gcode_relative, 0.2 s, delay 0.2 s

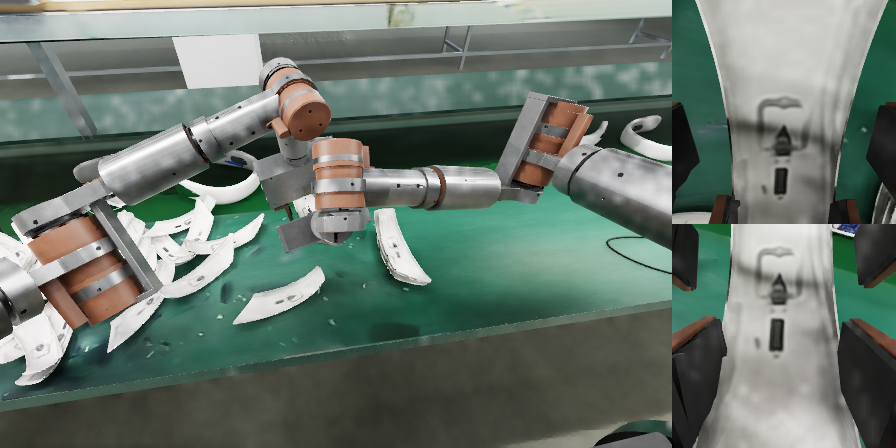R 613 -57 97, 74 3 -68, 17 -97 14, 46. L 656 -46 109, 25 -9 -96, 21 -97 14, 71. Base. Head -10 43. Camera 149 -15 532, 72 -13 -68, -18 -98 0

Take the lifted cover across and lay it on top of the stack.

T1 G91 G1 X0.0 Y0.0 Z0.0 A0.0 B0.0 C0.0 S43.5
T2 G91 G1 X-2.0 Y18.4 Z33.4 A-4.8 B-1.6 C-0.2 S71.7
M100 (base) 0.0 0.0 -0.1
